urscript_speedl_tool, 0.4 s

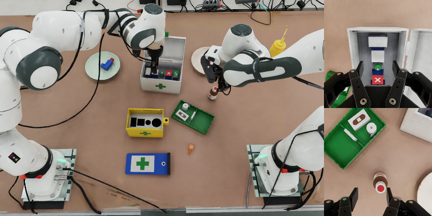R 259 913 567, -3 100 -1, -25 0 97, 55. L -34 927 684, 0 100 -1, 11 1 99, 64. Camera 1070, 0 90 44, 100 0 0

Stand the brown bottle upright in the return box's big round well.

speedl(in_tool([-0.023, 0.016, 0.031, 0.00, 0.01, 0.08]), a=5) # right
rq_move(97) # right
speedl(in_tool([0.000, 0.000, 0.000, 0.00, 0.00, 0.00]), a=5) # left
rq_move(70) # left
